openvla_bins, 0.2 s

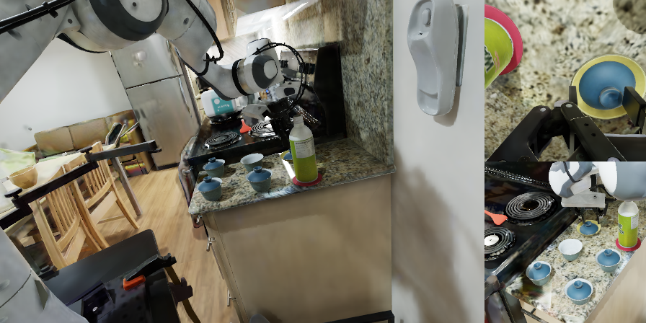R 162 -56 880, 34 86 39, -37 -26 89, 50. Camera 393, -23 -89 -38

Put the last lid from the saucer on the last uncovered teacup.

130 134 132 128 128 128 144
